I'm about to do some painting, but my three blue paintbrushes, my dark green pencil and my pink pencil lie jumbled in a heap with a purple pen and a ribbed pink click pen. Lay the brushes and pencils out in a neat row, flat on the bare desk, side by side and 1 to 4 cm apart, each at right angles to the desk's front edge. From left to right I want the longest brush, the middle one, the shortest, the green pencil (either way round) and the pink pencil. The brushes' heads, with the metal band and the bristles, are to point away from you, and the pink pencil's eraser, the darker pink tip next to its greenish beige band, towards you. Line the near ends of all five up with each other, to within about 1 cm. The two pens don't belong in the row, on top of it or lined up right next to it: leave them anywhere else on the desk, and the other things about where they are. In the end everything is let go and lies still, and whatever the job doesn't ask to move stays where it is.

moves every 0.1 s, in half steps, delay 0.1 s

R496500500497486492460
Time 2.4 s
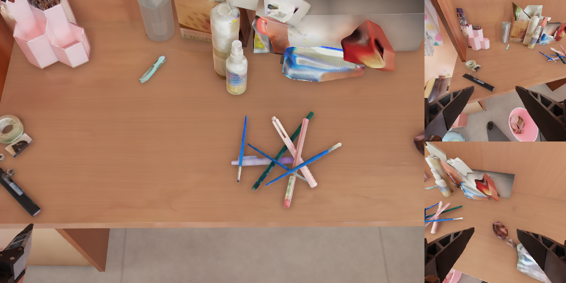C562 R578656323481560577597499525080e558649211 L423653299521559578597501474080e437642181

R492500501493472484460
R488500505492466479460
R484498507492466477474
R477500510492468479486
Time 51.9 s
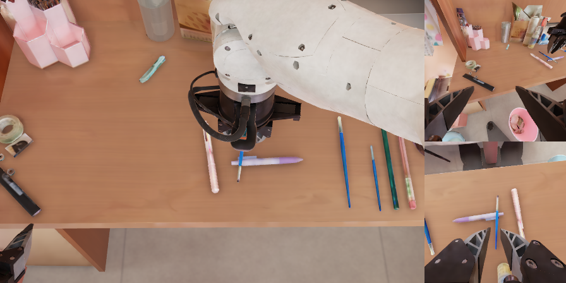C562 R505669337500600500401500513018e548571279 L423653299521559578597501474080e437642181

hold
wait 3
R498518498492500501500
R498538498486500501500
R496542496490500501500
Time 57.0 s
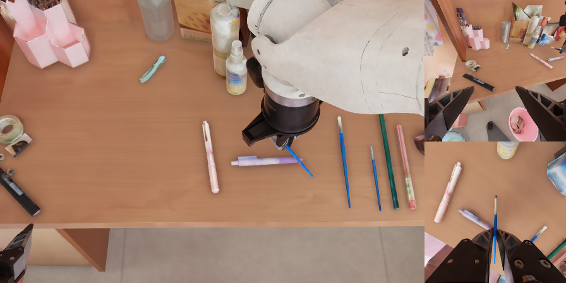C562 R524669332501600498584500554004e555562277 L423653299521559578597501474080e437642181

R561504485498532500500e513468491
R554498492500522496500
R549498490500522498500
R561504485498532500500
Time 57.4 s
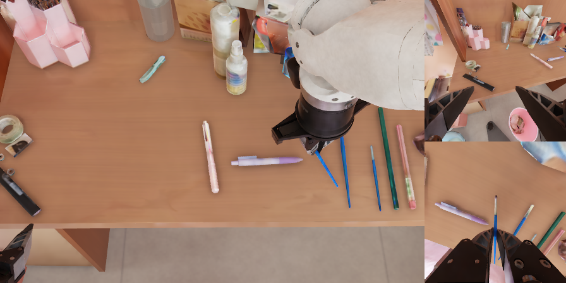C562 R536670329501600497594500534004e560558275 L423653299521559578597501474080e437642181

R553504488498526500500
R545504491500524500500
R541506489500526500500e510488493
R543506489498524500500e510490495
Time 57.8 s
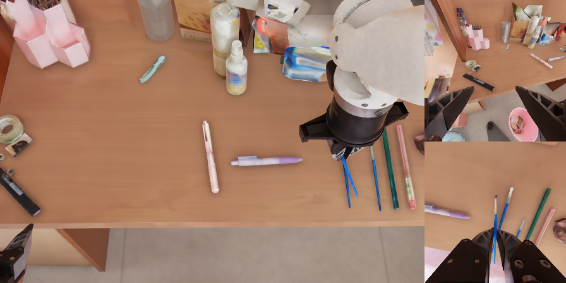C562 R545671327500600496598500518004e563556274 L423653299521559578597501474080e437642181

R524500496498512500500
R518504497500520500500
R520508497498534500500
R516506495498522498500
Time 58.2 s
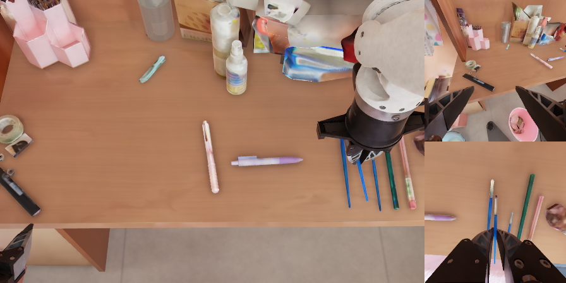C562 R549672326499600494600501500004e565556274 L423653299521559578597501474080e437642181

R506510502500506498500e520516501
R500516498e524522500
R502520496
R504516496
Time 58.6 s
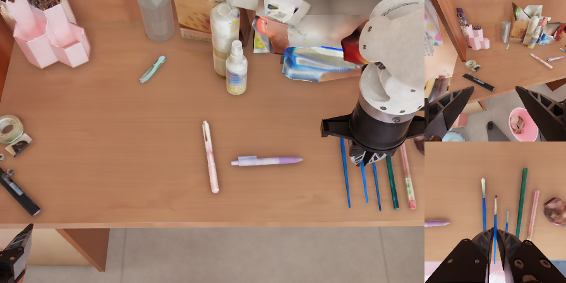C562 R550674326500600494600500498004e567558274 L423653299521559578597501474080e437642181

R500510500
R498512500e518518499
R498514500e522520498
R502514496
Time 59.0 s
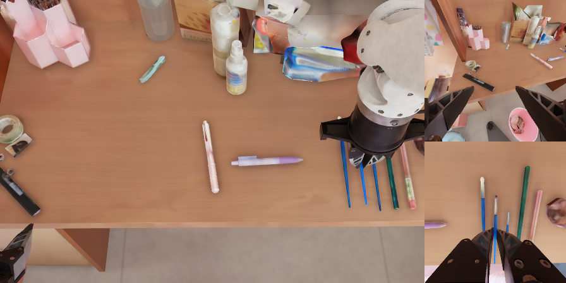C562 R549676326500600495600500498004e569561274 L423653299521559578597501474080e437642181

R504508498500502500514
R500504500500500500512
R500504498500500502506
R500504498e512508499
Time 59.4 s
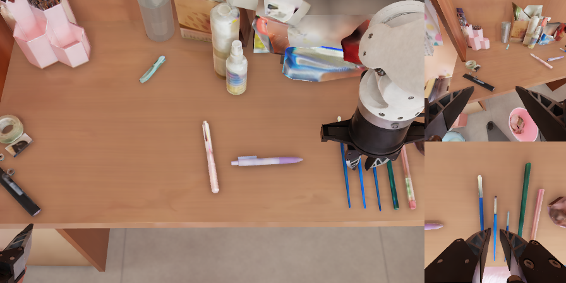C562 R550676326500600495600500498016e570562274 L423653299521559578597501474080e437642181

hold
R500504496
hold
hold
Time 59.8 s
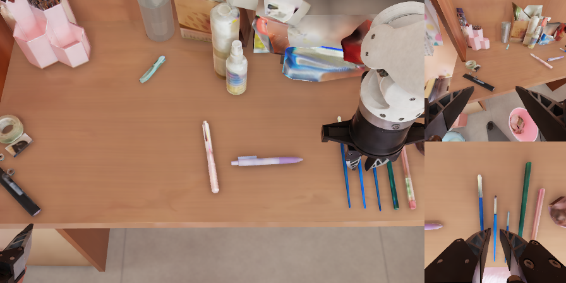C562 R550677326499600495600501498016e571562274 L423653299521559578597501474080e437642181

hold
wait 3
R500484500
R500468500
R508438499
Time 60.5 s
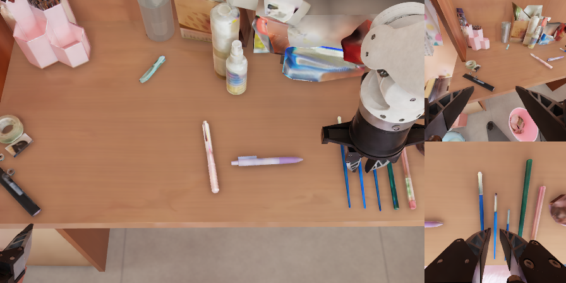C562 R550674325499600494600500498016e573560272 L423653299521559578597501474080e437642181

R518420495
R537418487502500500540e553454460
R549422478502502500540e563458453
R531454488502504502540
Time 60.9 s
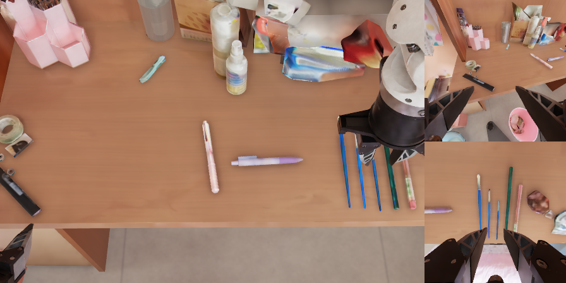C562 R556660321500600493600499499050e578553268 L423653299521559578597501474080e437642181

R510480503504502502530
R500494504502500500517
R500496504500500500505
R500494504
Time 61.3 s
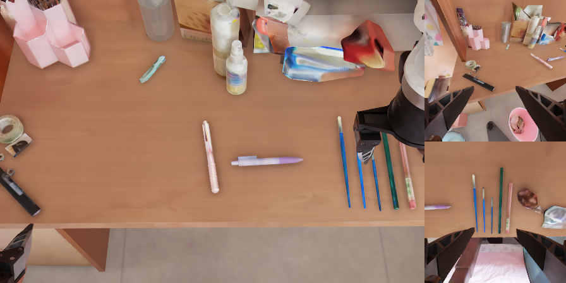C562 R557658320500600494600500498078e582551265 L423653299521559578597501474080e437642181

R500496504
hold
hold
hold
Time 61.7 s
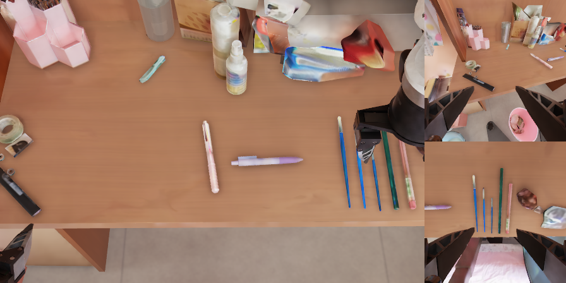C562 R557658321500600494600500498079e582551265 L423653299521559578597501474080e437642181

hold
hold
hold
hold
